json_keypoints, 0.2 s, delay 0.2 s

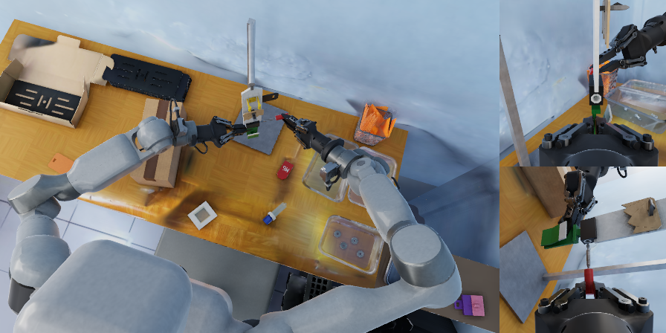R 593 -121 202, 44 84 -32, 31 19 93, 13. L 545 -32 158, 50 -81 -31, -85 -52 -1, 5. Camera 123 -169 1282, 26 9 -96, 31 -95 0
{"right": {"points": [540.0, -221.7, 240.9, 588.3, -124.6, 186.9, 598.5, -118.1, 218.1]}, "left": {"points": [485.5, 65.3, 194.6, 534.7, -38.6, 157.8, 555.9, -25.6, 158.1]}}

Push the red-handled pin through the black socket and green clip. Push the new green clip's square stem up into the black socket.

{"right": {"points": [539.3, -220.7, 241.4, 589.7, -122.4, 193.4, 595.8, -118.4, 212.0]}, "left": {"points": [485.8, 66.0, 201.8, 537.2, -36.6, 165.3, 554.3, -26.2, 165.6]}}
